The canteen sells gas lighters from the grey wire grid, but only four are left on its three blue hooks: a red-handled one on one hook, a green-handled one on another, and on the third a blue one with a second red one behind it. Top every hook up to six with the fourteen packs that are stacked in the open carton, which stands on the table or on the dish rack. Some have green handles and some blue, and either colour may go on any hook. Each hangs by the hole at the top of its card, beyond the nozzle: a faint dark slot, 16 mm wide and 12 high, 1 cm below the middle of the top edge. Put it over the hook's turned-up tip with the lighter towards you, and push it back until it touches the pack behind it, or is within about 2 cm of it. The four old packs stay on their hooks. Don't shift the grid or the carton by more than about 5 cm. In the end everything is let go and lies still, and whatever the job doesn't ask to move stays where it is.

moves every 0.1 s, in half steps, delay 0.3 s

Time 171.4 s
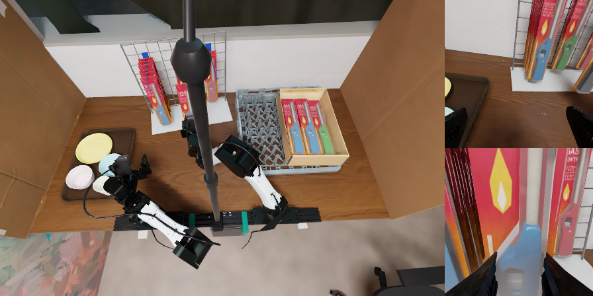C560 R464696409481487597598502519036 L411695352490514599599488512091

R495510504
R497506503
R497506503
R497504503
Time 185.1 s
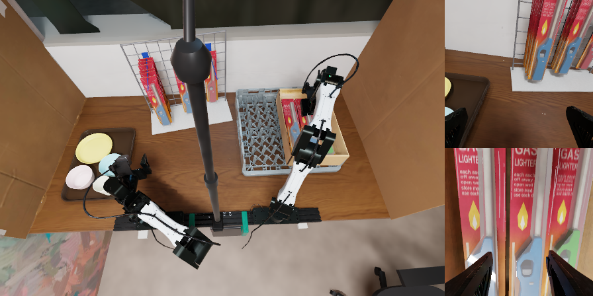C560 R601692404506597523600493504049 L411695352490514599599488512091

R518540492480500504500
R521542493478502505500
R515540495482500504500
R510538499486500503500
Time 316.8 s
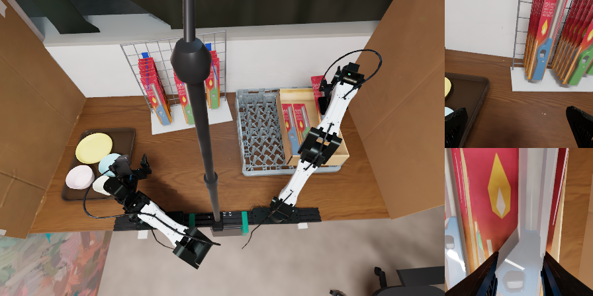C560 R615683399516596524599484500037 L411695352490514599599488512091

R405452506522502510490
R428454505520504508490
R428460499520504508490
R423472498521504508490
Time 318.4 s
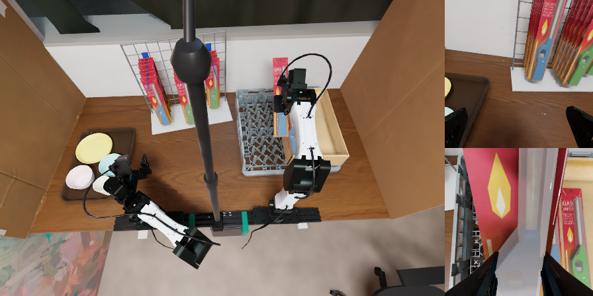C560 R564673403502579562600496502037 L411695352490514599599488512091

R427498490532508506490
R430500492532508506490
R432502491531508504490
R432502491533508504490
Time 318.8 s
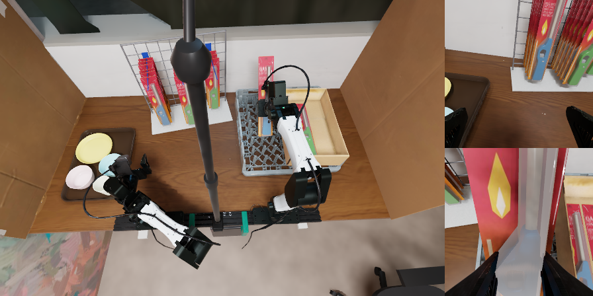C560 R548675403498566575600498505037 L411695352490514599599488512091

R434502490533508504490
R441512492528506503490
R444522497524506503490
R445530499521506499490
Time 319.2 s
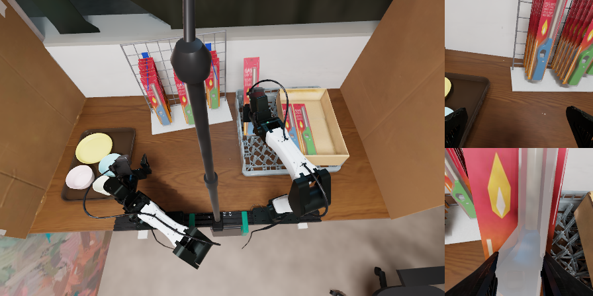C560 R533677404493551586600500508037 L411695352490514599599488512091

R464530499512506498490
R461538498513504496490
R452530501522502497490
R453530499519500494490
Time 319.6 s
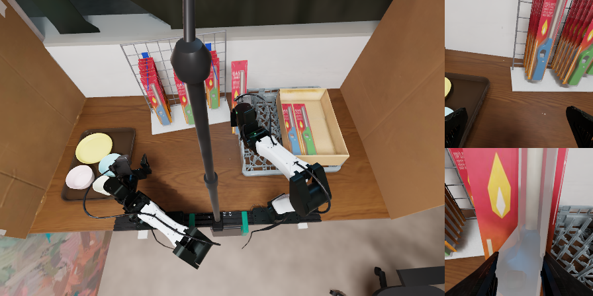C560 R520680404490537592599500511037 L411695352490514599599488512091

R459550497516500491490
R458554501520500491490
R462564506520500491490
R474572511515502489490
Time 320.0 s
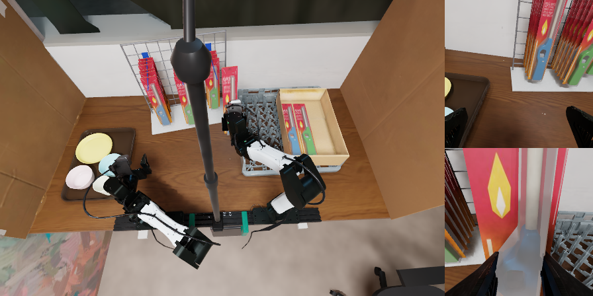C560 R511684405487525596599501513036 L411695352490514599599488512091

R489560510511504488490
R487540513510504492490
R484524514509504497490
R482518515510502499490
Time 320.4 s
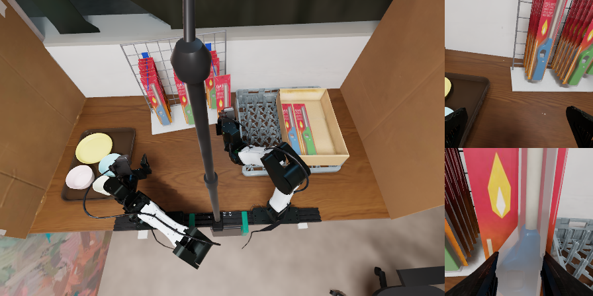C560 R505693407485512598599498515037 L411695352490514599599488512091

R484508514509502501490
R484498514509502503490
R482492516510502505490
R482488515509502503490
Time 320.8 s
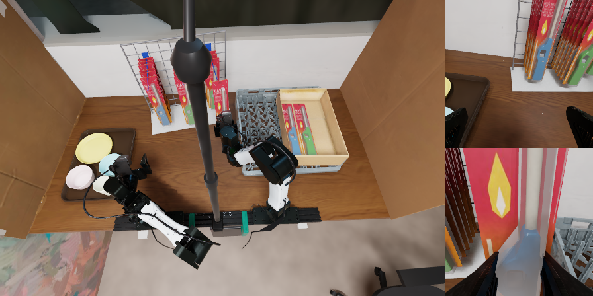C560 R503699409486508599599496515036 L411695352490514599599488512091

R479482513513500506490
R477476512516498511490
R477478512515498512490
R478484509509498508490
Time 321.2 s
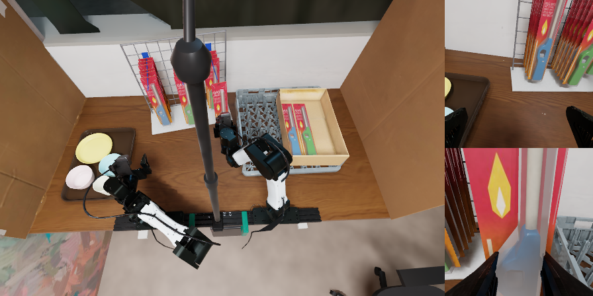C560 R502701410486505599599496514036 L411695352490514599599488512091

R481482506506498506490
R483478506506498506490
R483476506506498506490
R483478506506498504490
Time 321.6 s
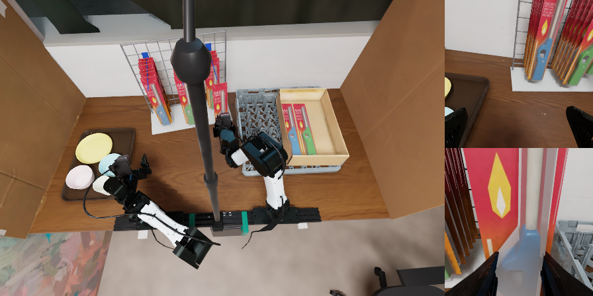C560 R502701411486500599599498514037 L411695352490514599599488512091

R486482503506498504490
R494492500
hold
hold
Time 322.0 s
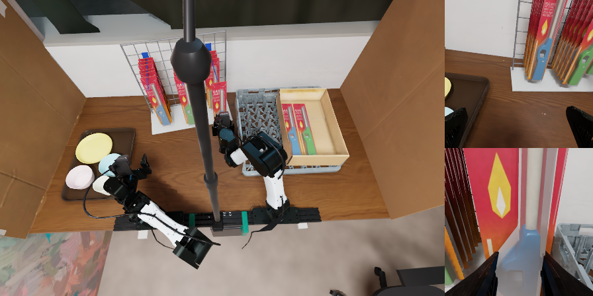C560 R500699412485498599599500515037 L411695352490514599599488512091

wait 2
R497496509
R497496516
R496496518
R499500515
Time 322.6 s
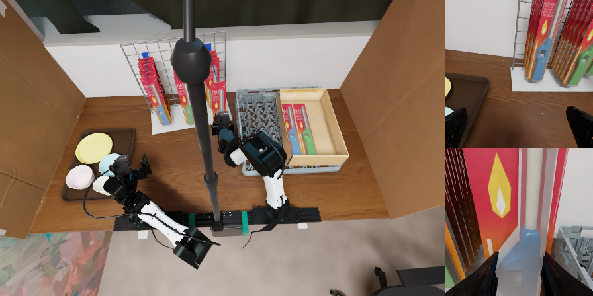C560 R499698412485497599599500515037 L411695352490514599599488512091

R503502516
R506502519
R507504521497502499490
R509504516
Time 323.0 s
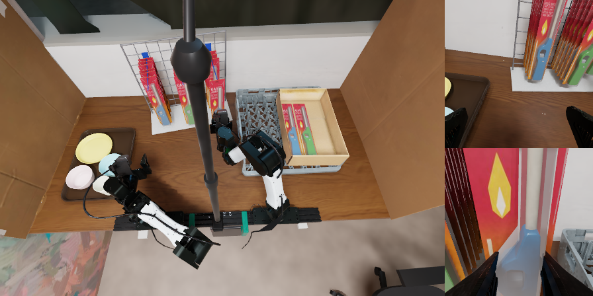C560 R497697414484496599599501516037 L411695352490514599599488512091

R509504510
R509504508
R509504508
R509504508
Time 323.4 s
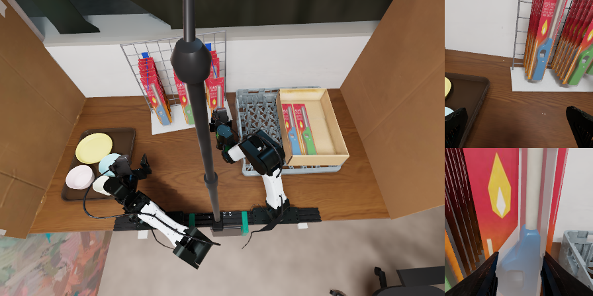C560 R497697416484496599599501516037 L411695352490514599599488512091

R508504506
R505502503
hold
hold
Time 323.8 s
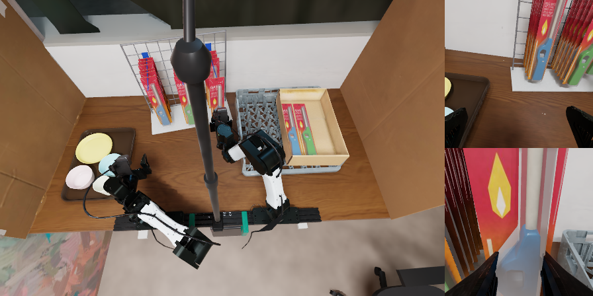C560 R498697417485497599599500515037 L411695352490514599599488512091

hold
R500502506
R501502515
R498504520
R496504520
R496504520
R494506521
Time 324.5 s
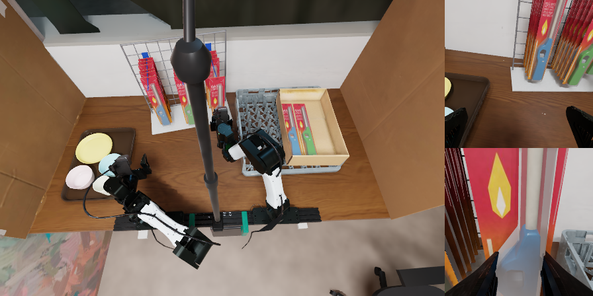C560 R498698418485497599599500515037 L411695352490514599599488512091

R494504521
R492504521
R492502528
R490500535
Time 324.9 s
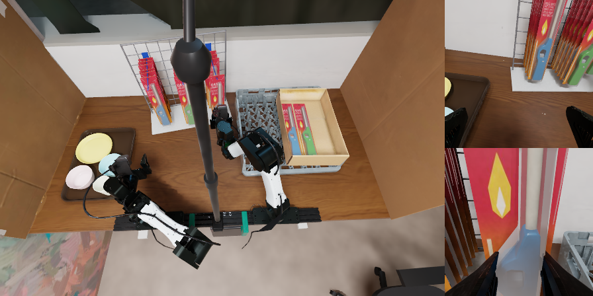C560 R498699422485497599599500515037 L411695352490514599599488512091

R489500548501498502490
R485498556501498504490
R488498540
R489498535
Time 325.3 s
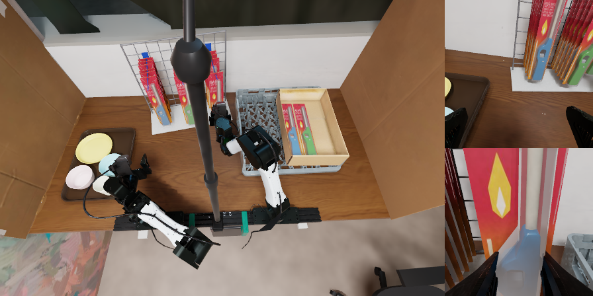C560 R496699427485497599599500515037 L411695352490514599599488512091

R488500534
R489500537
R492500532
R494500525
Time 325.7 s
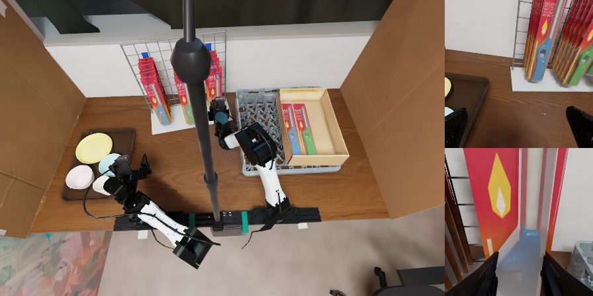C560 R494699435485497599599500515037 L411695352490514599599488512091

R494500521
R496502518
R495502516
R497502516499500503490
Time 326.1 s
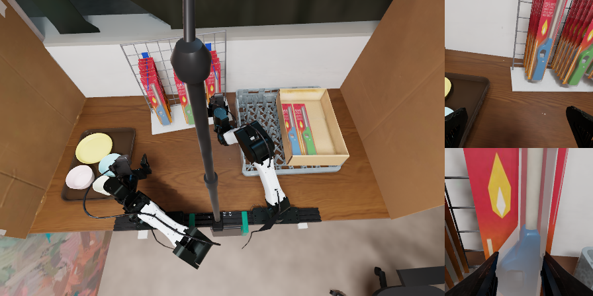C560 R493700441485497599599500515037 L411695352490514599599488512091

R499498509
R501492504500502500490
R501492502
R500490500
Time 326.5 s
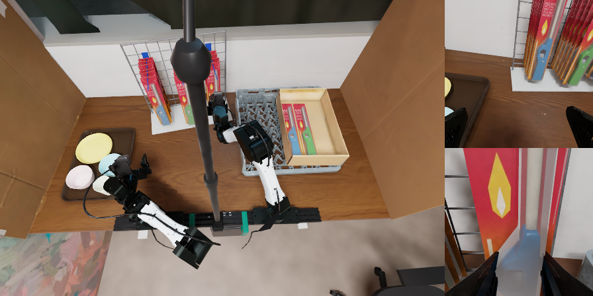C560 R493700443485497599599500515037 L411695352490514599599488512091

R500490500
R500490500
R500490500
R500490500
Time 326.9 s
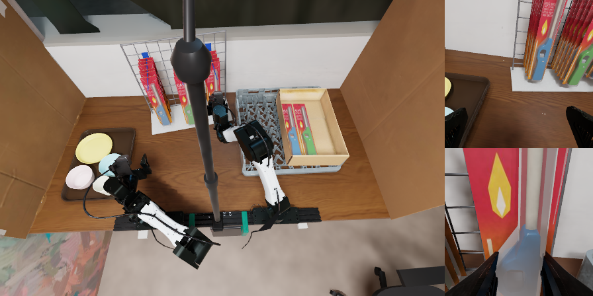C560 R493700444485498599599500515037 L411695352490514599599488512091

R500490500
R499492498
R499494498
R499494498
R502494499
R502494499
R502494499
R502494499
R500494500
R500494500
R500494500
R500496500
R500494500
R500496500
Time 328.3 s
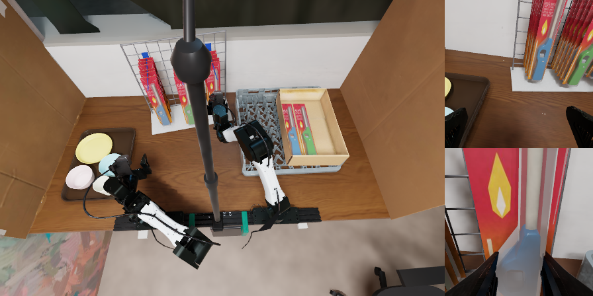C560 R493700444485498599599500515037 L411695352490514599599488512091

R500496500
R500496500
R499496498
R499496498
R500496500
R500496500502500499515
R500496500502500499515
R500496500502500499513
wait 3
R499486473503500501500
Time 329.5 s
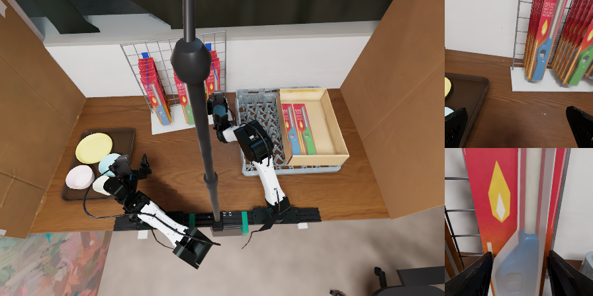C560 R493699444485497599599500515050 L411695352490514599599488512091

R499472446504500505500
R502470430504500505500
R509498419497498503500
R525530418489498499500
R537548422485498499500
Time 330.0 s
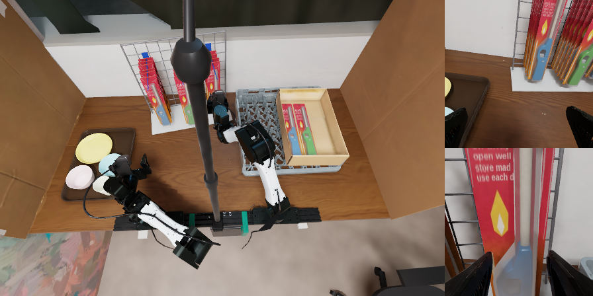C560 R494693440486492599599502514050 L411695352490514599599488512091

R553548438482498497500
R565544449480498498500
R573544455478498499500
R556544471482498497500
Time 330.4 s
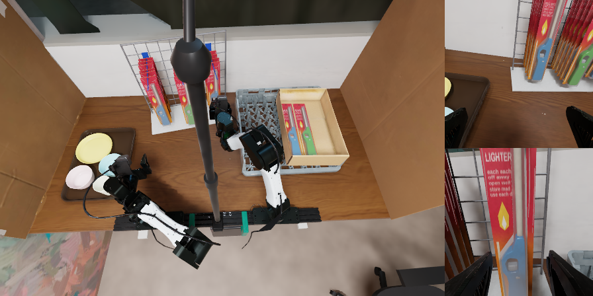C560 R498690428485492599599503515050 L411695352490514599599488512091

R553544470480496498500
R557548462478494497500
R574546456478494497500
R551536468483494499500
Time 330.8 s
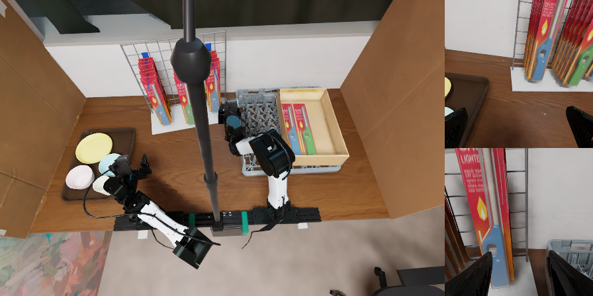C560 R508690422487497599599503513050 L411695352490514599599488512091

R548542467480494498500
R554548461478494497500
R572546455476496497500
R576538456476496497500
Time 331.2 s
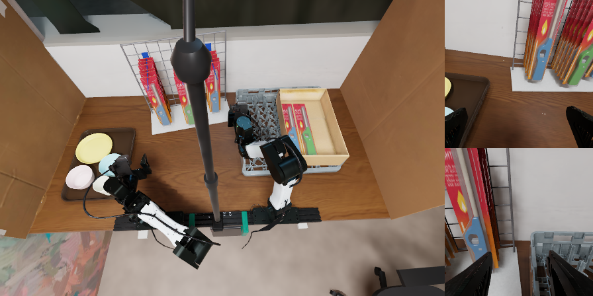C560 R519690417488503599599502512050 L411695352490514599599488512091

R572538455475494496500
R570538456477494495500
R566528459477494493500
R564522464477496493500
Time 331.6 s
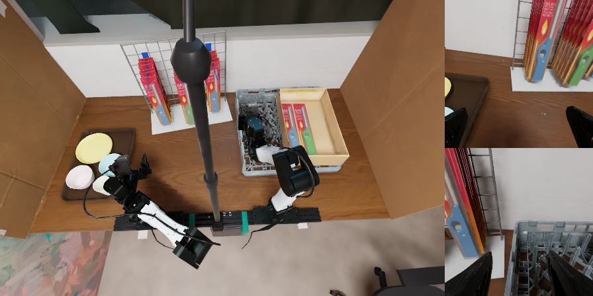C560 R532691412490512599599501510050 L411695352490514599599488512091

R561510467479496492500
R561506469478496490500
R563500473476498491500
R549486482480498492500
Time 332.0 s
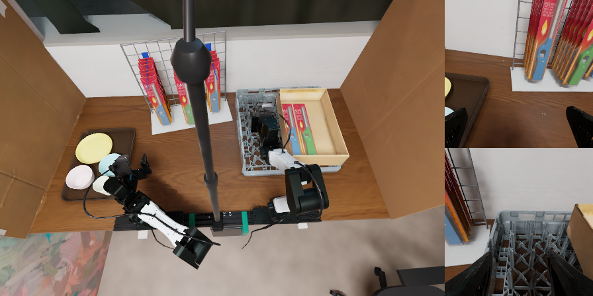C560 R546689406493522597600499508050 L411695352490514599599488512091

R552488485477498493500
R560502484468498492500
R541508491475498494500
R538506494475496494500
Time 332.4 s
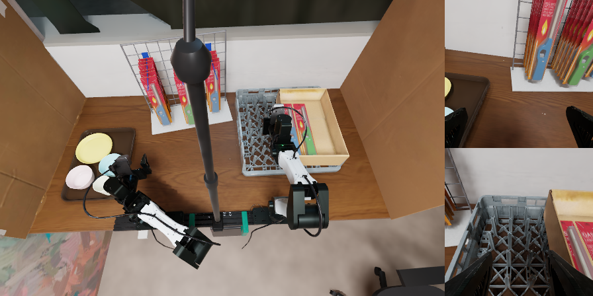C560 R559688401498535594600495504050 L411695352490514599599488512091

R550516492465498495500
R568516494456502496500
R569518498453500497500
R566520503453500497500
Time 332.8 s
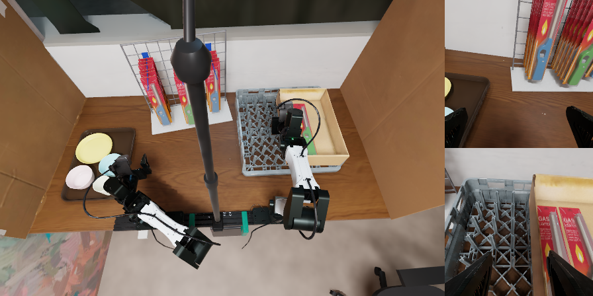C560 R568687397502550586600492502050 L411695352490514599599488512091

R565520506454498496500
R564524508453500499500
R566528510453500497500
R565530512451500499500
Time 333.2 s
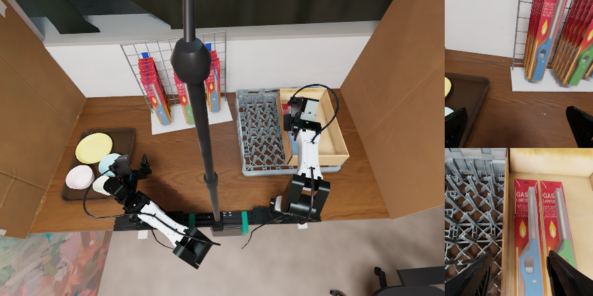C560 R581687395508571570599490500050 L411695352490514599599488512091

R563532511453500499500
R546530512466500499500
R539532510468500500500
R535532505467500502500
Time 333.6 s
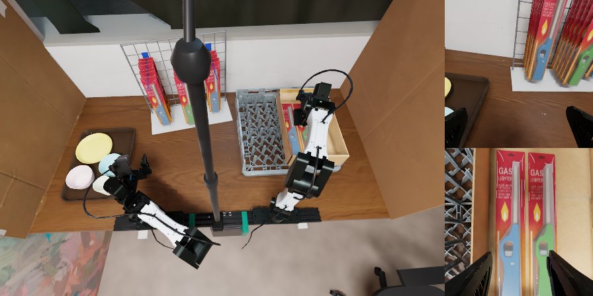C560 R591687395508587549599490501050 L411695352490514599599488512091

R537536509469502502500
R532538506472502503500
R525538504474500504500
R525536504475500506500
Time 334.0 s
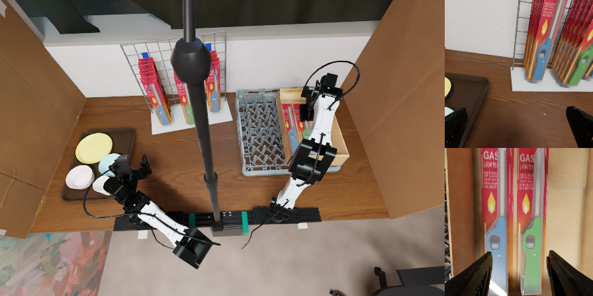C560 R597687396509593535599490503050 L411695352490514599599488512091

R523538505473500507500
R523540505475502506500
R518540503473502509500
R514540497474502511500
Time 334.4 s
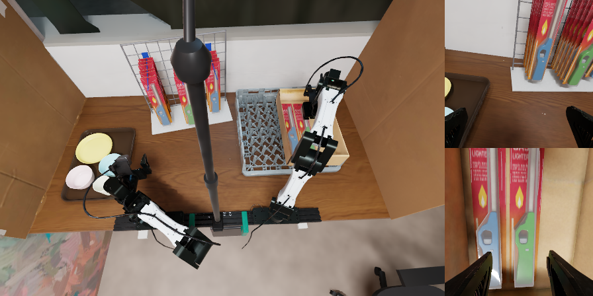C560 R600688396508597525600491503050 L411695352490514599599488512091

R511538501480502509500
R509538501485500507500
R504536501487500506500
R504534499489500506500
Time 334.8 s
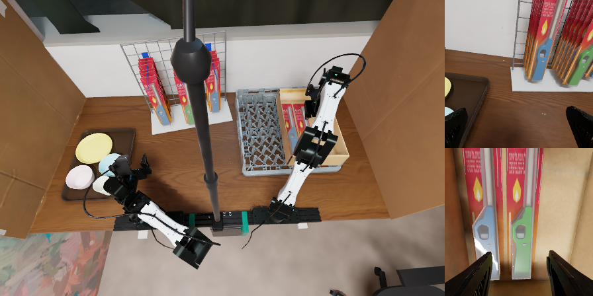C560 R602689397506599515600494503050 L411695352490514599599488512091

R504536499489500506500
R504538499487500506500
R501534497489500506500
R499520498492500503500
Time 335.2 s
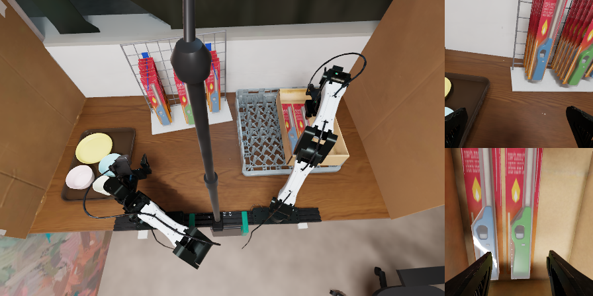C560 R603689397505599514600494504050 L411695352490514599599488512091

R499506498
hold
hold
R510524492493504504505
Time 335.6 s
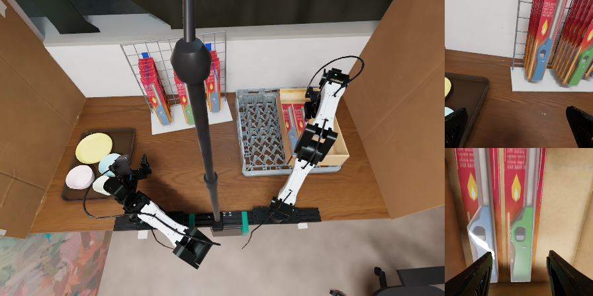C560 R603693397504599510600496504050 L411695352490514599599488512091

R522548489485508507505
R518576490484508508500
R508592493484508508500
R498584494487506506500
R496572495491502505500
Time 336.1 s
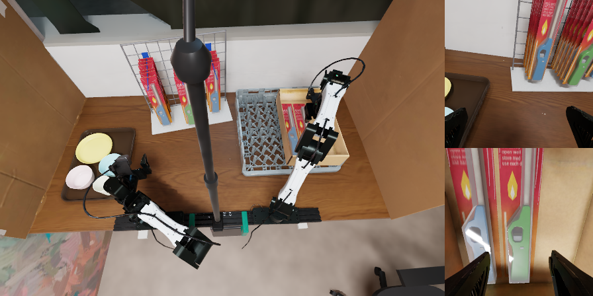C560 R606697396502600507600498502054 L411695352490514599599488512091

R497562497493500504500
R496542495
R496526495
R496516495
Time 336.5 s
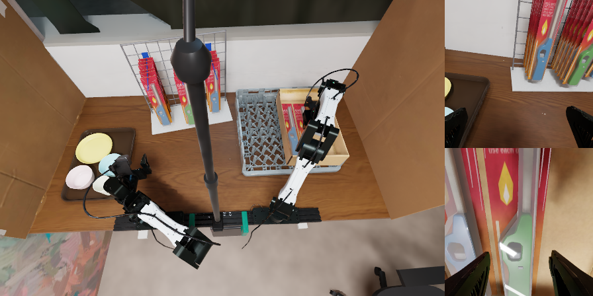C560 R607709396500600502600500501054 L411695352490514599599488512091

R497514497
R497514497
R497514497
R497510497
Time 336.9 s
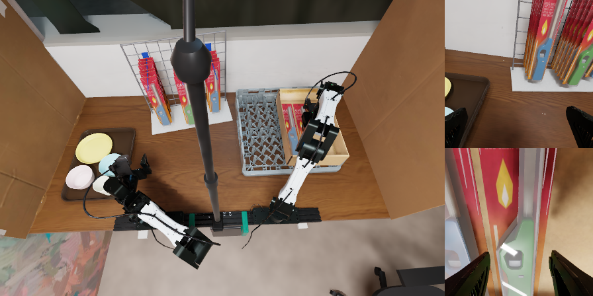C560 R606711396499600501600501501054 L411695352490514599599488512091

R497508499
R497492499505502496500
R497476499511502494500
R497478497511500494500
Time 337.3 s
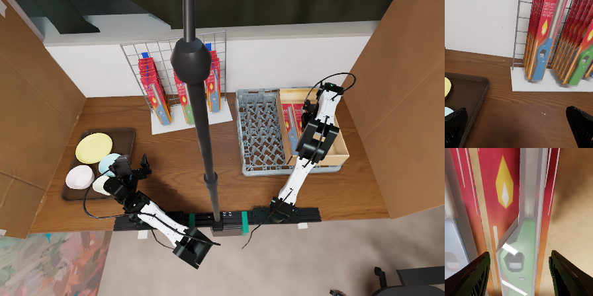C560 R606713396499600500600501501054 L411695352490514599599488512091

R499476503513500494500
R499474503511500494500
R498476501509500495500
R498496501502500499500
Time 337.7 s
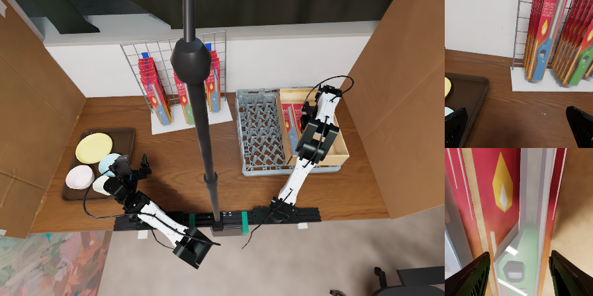C560 R606716396499600500600501501054 L411695352490514599599488512091

R497514499496500501500
R498512501496500501488
R498510501496500501488
R498502501498500501494
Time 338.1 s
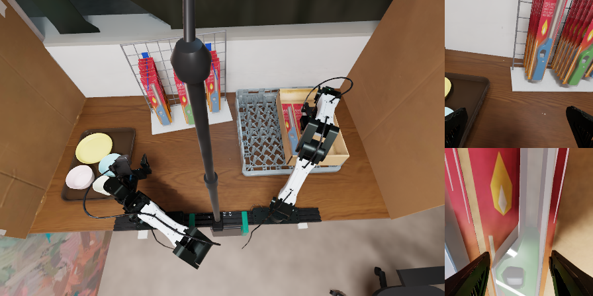C560 R606717396499600501600501501054 L411695352490514599599488512091

hold
hold
hold
R499498503500500500460
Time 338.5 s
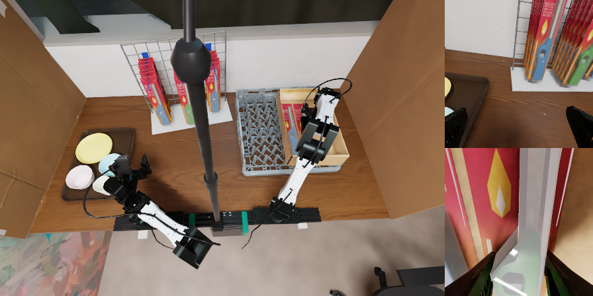C560 R606719395499600500600501501043 L411695352490514599599488512091

R501498504502500499460
R501500502502500499465
R501500502500500500465
R500500500500500500465
R502468506504500499490
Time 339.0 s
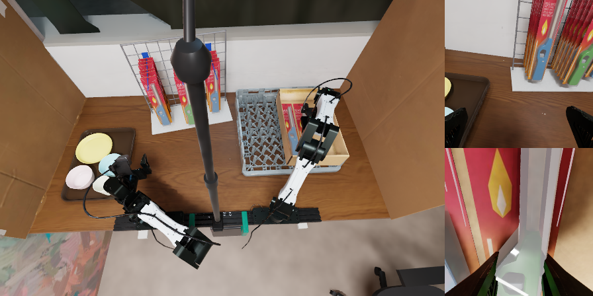C560 R606719395499600500600501501036 L411695352490514599599488512091

R506436511506500498490
R506410511507500496490
R507398515511500494490
R502384506518500492490
R500374500525500487490
R501384502531500485490
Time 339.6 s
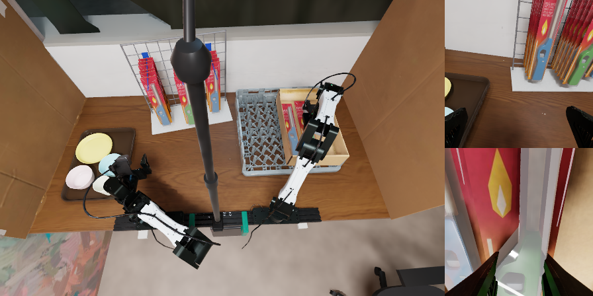C560 R606710395498600498600502501036 L411695352490514599599488512091

R503382508536500482490
R502386506535500484490
R501394504533502485490
R487402498527502487490
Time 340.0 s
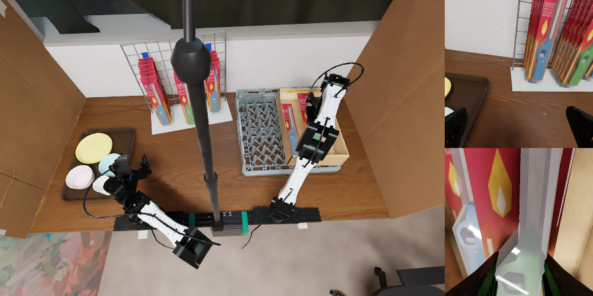C560 R606699395501600504600499501036 L411695352490514599599488512091

R475404494524506490490
R452406495526514489490
R427410497528518489490
R431426495524518490490
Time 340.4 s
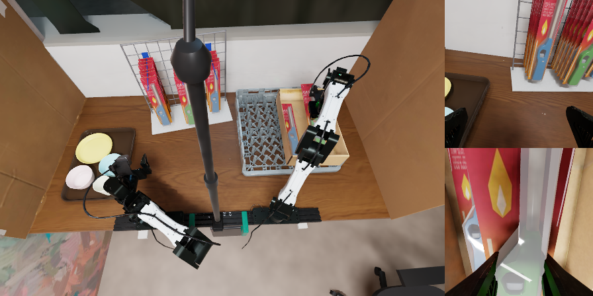C560 R606689396506599514600494500036 L411695352490514599599488512091

R431440489520520491490
R432454491518522492490
R422456492518522492490
R446458490517518494490
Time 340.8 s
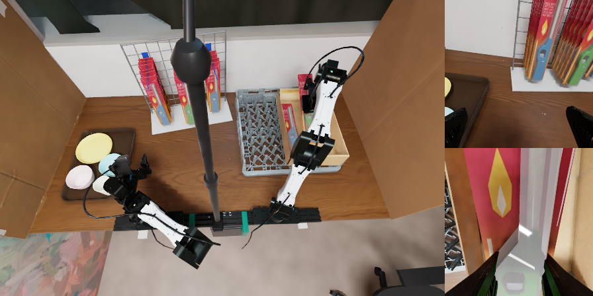C560 R596679397511597523599490495036 L411695352490514599599488512091

R449456487519520494490
R441460488519520494490
R423458490521520493490
R444460489520516496490
